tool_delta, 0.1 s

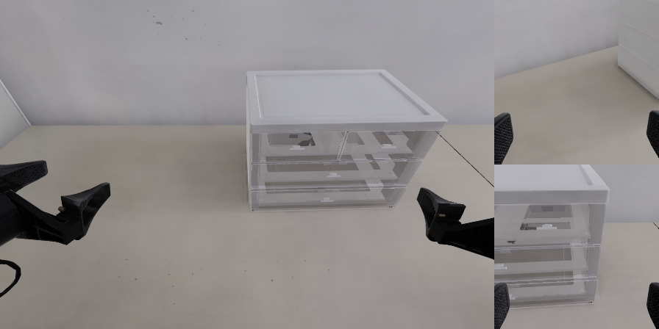R 298 254 217, 7 27 96, 100 -2 -7, 99. L -245 237 236, 26 29 92, 95 12 -30, 99. Camera 458, 0 66 75, 100 0 0

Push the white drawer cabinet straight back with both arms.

R519507516497504501500 L525525529489503499500
